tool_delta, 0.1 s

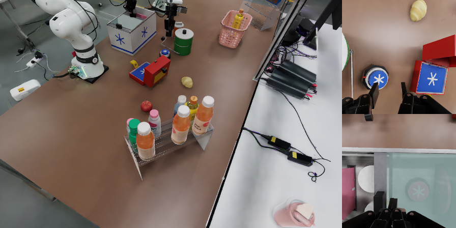R -244 670 1342, 1 100 -2, -44 -1 -90, 0. L 22 698 1165, -7 90 -44, -35 -43 -83, 40. Camera 877, 4 81 59, 100 -5 0

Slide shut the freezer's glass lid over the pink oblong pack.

R502470500500499502501 L501451460511504492499
